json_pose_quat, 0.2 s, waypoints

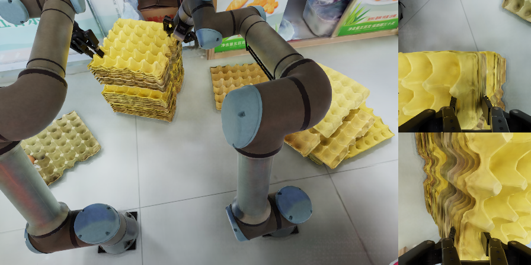R 687 36 313, 39 39 -84, 25 83 50, 40. L 623 342 311, -15 -48 -86, 24 83 -51, 40. Camera -143 -6 962, 50 -3 -87, -9 -100 -1
{"right": {"position": [0.687, 0.036, 0.313], "rotation": [0.163, 0.171, 0.943, 0.235], "gripper": 0.040}, "left": {"position": [0.623, 0.342, 0.311], "rotation": [0.040, -0.137, -0.955, 0.259], "gripper": 0.040}}

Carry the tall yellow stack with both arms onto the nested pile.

{"right": {"position": [0.687, 0.038, 0.307], "rotation": [0.162, 0.171, 0.943, 0.235], "gripper": 0.001}, "left": {"position": [0.623, 0.342, 0.309], "rotation": [0.038, -0.137, -0.955, 0.259], "gripper": 0.002}}
